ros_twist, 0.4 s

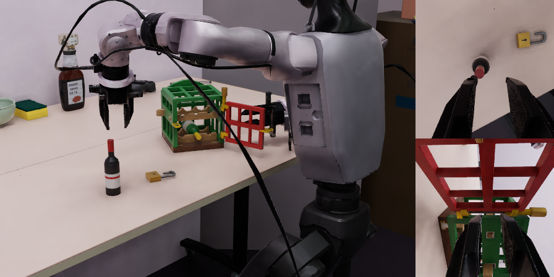R 239 -33 77, 35 94 -2, 0 2 100, 19. L 250 336 145, 26 -16 -95, -53 -85 0, 28. Camera -585 954 466, 66 -68 -32, -72 -69 0

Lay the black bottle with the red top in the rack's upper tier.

right_twist: {linear: {x: 0.000, y: 0.000, z: 0.000}, angular: {x: 0.00, y: 0.00, z: 0.00}}
right_gripper: {position: 0.019}
left_twist: {linear: {x: 0.001, y: 0.024, z: -0.007}, angular: {x: 0.05, y: 0.08, z: 0.00}}
left_gripper: {position: 0.029}
